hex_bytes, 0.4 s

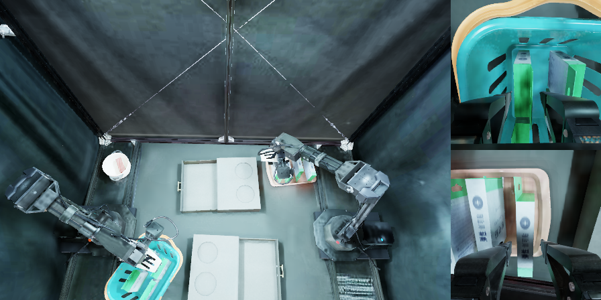R 243 1061 467, 7 100 1, -99 7 -10, 34. L -270 1020 64, 1 100 -1, 88 -1 -48, 32. Camera 1138, 1 90 45, 100 -1 0

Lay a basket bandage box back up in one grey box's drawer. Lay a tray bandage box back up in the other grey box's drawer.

8038118898008008007897F87FE8E28008008007FD
